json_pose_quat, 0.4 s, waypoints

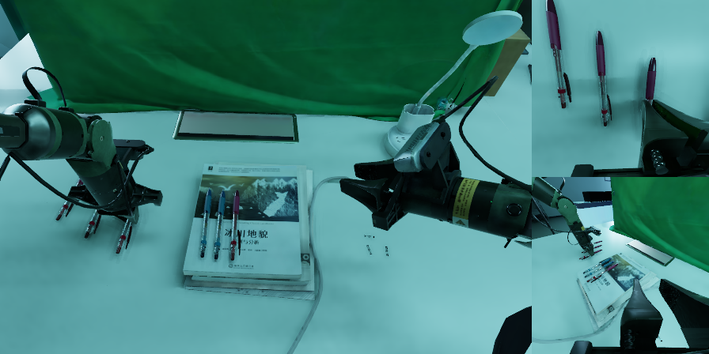R 335 -89 170, 58 71 -39, 77 -63 -1, 36. L 360 286 19, 15 1 -99, 0 -100 -1, 8. Camera 5 53 518, 68 -2 -73, 2 -100 4
{"right": {"position": [0.335, -0.089, 0.170], "rotation": [0.238, -0.755, -0.356, -0.497], "gripper": 0.036}, "left": {"position": [0.360, 0.286, 0.019], "rotation": [0.003, -0.997, 0.003, -0.074], "gripper": 0.008}}

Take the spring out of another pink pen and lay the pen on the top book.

{"right": {"position": [0.335, -0.089, 0.169]}, "left": {"position": [0.353, 0.270, 0.098], "rotation": [0.010, -0.979, 0.169, -0.115], "gripper": 0.000}}
